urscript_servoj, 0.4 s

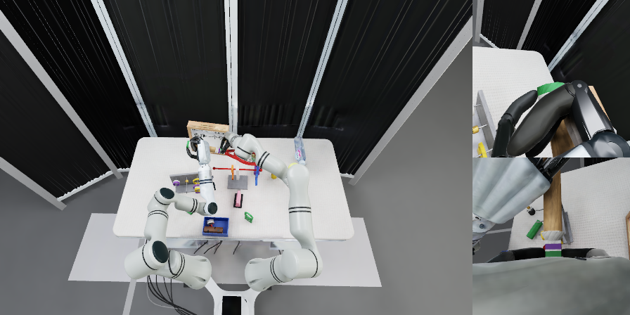R joints 98 -79 49 -55 73 57 -102, 523 61 284, -23 74 -63, 95 4 -30, 19, tips -14 99 105, -32 119 133, -29 87 77, -41 86 60, -60 81 54. L joints -72 -106 -23 -77 37 107 131, 530 206 318, 57 71 -42, 80 -36 47, 33, tips 17 93 114, 42 120 139, 36 84 80, 49 85 63, 64 81 53. Camera -173 -37 1255, 56 2 -83, 3 -100 -1
servoj([1.7183, -1.3719, 0.8608, -0.9674, 1.2690, 0.9901, -1.7772]) # right
rq_move(207) # right
set_thumb([-0.014, 0.099, 0.105]) # right
set_index([-0.032, 0.119, 0.133]) # right
set_middle([-0.029, 0.087, 0.077]) # right
set_ring([-0.041, 0.086, 0.060]) # right
set_little([-0.060, 0.081, 0.054]) # right
servoj([-1.2500, -1.8490, -0.4072, -1.3439, 0.6537, 1.8633, 2.2917]) # left
rq_move(173) # left
set_thumb([0.017, 0.093, 0.114]) # left
set_index([0.042, 0.120, 0.139]) # left
set_middle([0.036, 0.084, 0.080]) # left
set_ring([0.049, 0.085, 0.063]) # left
set_little([0.064, 0.081, 0.053]) # left

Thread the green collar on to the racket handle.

rq_move(255) # right
set_thumb([-0.015, 0.099, 0.105]) # right
set_index([-0.032, 0.118, 0.133]) # right
servoj([-1.2819, -1.8887, -0.4090, -1.2911, 0.6468, 1.8716, 2.3212]) # left
rq_move(254) # left
